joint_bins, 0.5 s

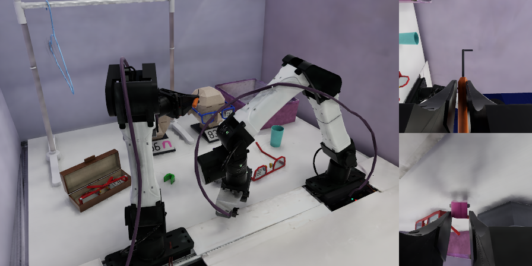R joints 82 120 79 -61 15 -52, 110 -13 30, 23 -23 -95, 70 71 -1, 19. L joints -18 94 41 57 51 -93, 321 42 247, 35 -94 4, 0 5 100, 12. Camera -466 417 610, 78 -39 -49, -45 -89 1

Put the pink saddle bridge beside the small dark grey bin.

128 129 129 128 128 127 140 128 128 128 128 128 128 0
